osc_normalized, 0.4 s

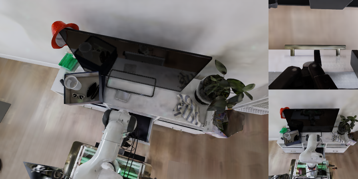R 186 -11 -243, -30 0 -95, -3 100 1, 41. Camera 253 -111 1329, 30 8 -95, 27 -96 0

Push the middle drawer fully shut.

[0.274, 0.006, -0.001, 0.001, -0.167, 0.000, 0.06]
